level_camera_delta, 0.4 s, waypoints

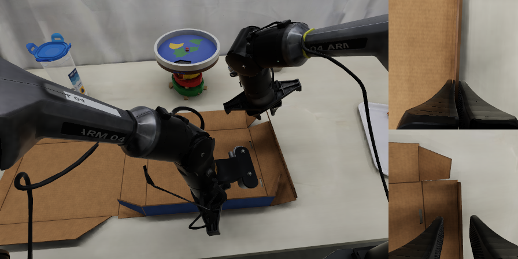R 163 434 402, 35 91 22, 93 -37 4, 25. L 38 490 202, 24 97 3, 8 2 -100, 2. Camera 548, -1 78 63, 100 2 0

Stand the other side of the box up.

R504498527497517514530 L497506499500502502498
